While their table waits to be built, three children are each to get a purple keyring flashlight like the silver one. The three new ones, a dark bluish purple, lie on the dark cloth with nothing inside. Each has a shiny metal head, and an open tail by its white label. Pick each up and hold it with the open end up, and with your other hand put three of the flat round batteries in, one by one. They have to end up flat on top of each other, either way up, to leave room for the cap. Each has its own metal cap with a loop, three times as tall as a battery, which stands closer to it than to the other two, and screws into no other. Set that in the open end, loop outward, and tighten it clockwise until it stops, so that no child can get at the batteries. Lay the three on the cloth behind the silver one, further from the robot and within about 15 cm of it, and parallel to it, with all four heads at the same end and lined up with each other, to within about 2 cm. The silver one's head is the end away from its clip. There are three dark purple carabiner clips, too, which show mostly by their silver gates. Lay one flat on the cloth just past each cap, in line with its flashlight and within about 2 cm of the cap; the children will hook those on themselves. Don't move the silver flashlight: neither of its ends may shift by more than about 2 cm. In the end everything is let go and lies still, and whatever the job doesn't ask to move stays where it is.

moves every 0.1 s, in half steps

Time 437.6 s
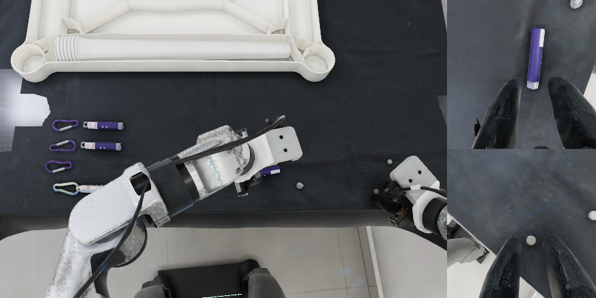C575 R573680282463582543576500565019e584609230 L519673290532594507526498404026e472617261

L511486507501504492500
L511486509503504492500
L511486509503504492500
L509486509503506494500
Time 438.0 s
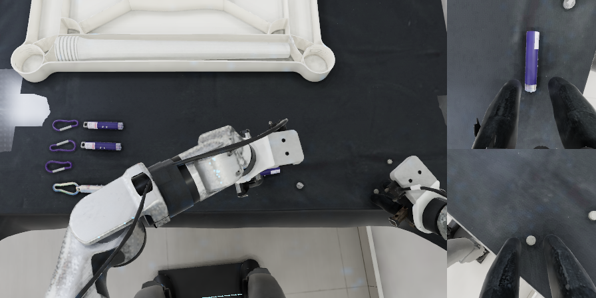C575 R573680282463582543576500565019e584609230 L520674289533594505521498402026e472617261

L511486507503506494500
L509484509503502494500
L509484511501498492500
L509482513501496492500
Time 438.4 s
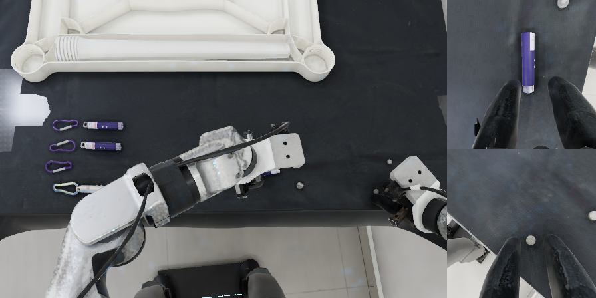C575 R573680282463582543576500565019e584609230 L520674289534594504517498401026e472617261

L509482513501494492500
L505484515503494494500
L505486511501494494500
L503492508
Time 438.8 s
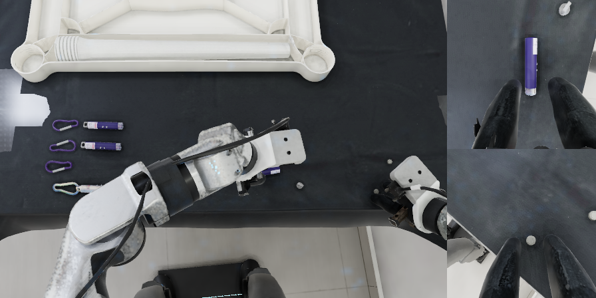C575 R573680282463582543576500565019e584609230 L521672290536593505519498402026e472616261

L502494504
hold
hold
hold
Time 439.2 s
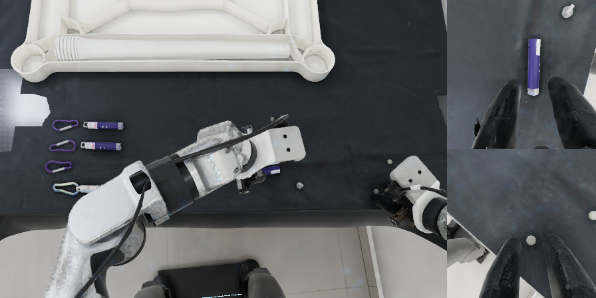C575 R573680282463582543576500565019e584609230 L521672290536593505520498402026e472616261

hold
R500502500 L506508501500502500500
R500504500 L508516501
R500506500 L510522503502504502500
R502508498 L506522503
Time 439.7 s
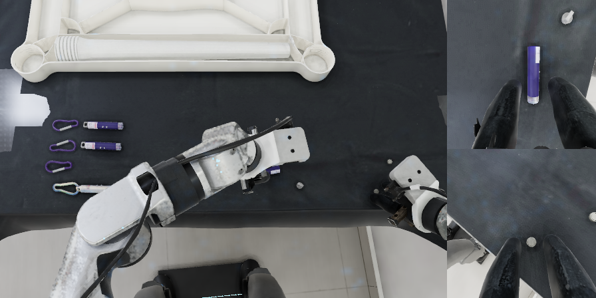C575 R573681283462582544576500565019e584609230 L523673291537593506518499402026e474617260

R502508498 L504524500
R502506498 L502522500
R500506500 L504522498498502502500
R500506500 L502518498
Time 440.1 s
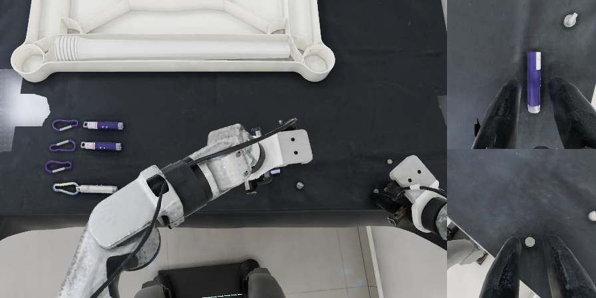C575 R573681283462582544576500565019e584610230 L524676291537593505517499402026e476618260

R500506498 L500518498
R502506496 L498516500
R502508496 L500518498
R502508496 L498518498
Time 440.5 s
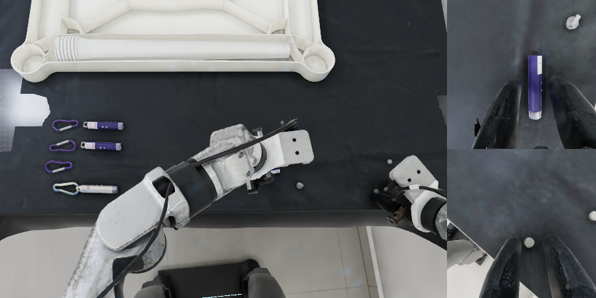C575 R573682283463582544576500565019e584610230 L525677291537593505517499402026e478619259

R500506498 L498516498
R500504498 L498514498
R498506498 L498514498
R498504498 L496514498
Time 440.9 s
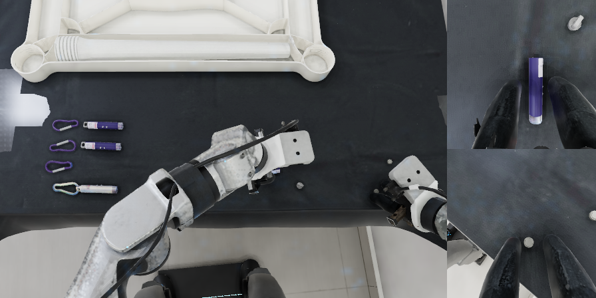C575 R573682283463582544576500565019e584611230 L525678291537593505517499402026e479619259

R498504498 L496514498
R500504496 L496514496
R500504496 L496514496
R500504496 L496514496
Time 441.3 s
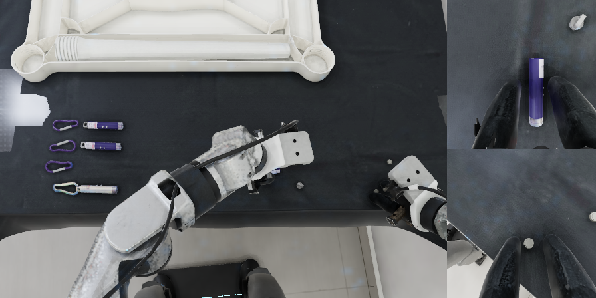C575 R573682283462581544576500565019e584611230 L526679291537593505518499402026e480620258

R500504496 L498514496
R500504496 L498514498
R500504496 L498514498
R500502498 L496514498
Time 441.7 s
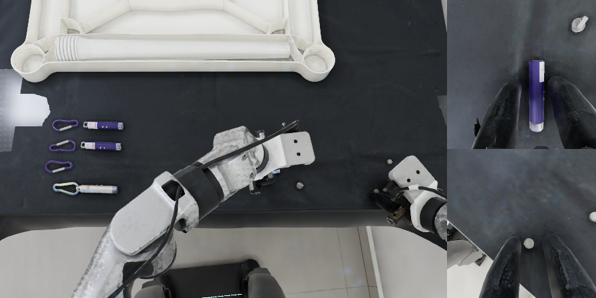C575 R573682283462581544576500565019e584611230 L526680292537593505518499402026e481620258

R500502498 L496514498
R500504496 L496512496
L496512496
L494510495
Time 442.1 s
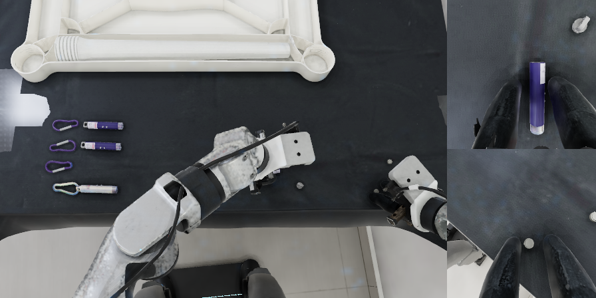C575 R573682283462581544576500565019e584611230 L526681292537593505518499402026e481620258

L494510495
L494508495
L494508495
L496506496
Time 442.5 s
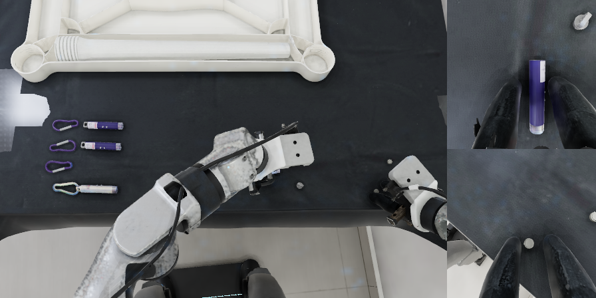C575 R573682283462581544576500565019e584611230 L526681291537593505517498402026e481621258

L498504498
hold
hold
hold
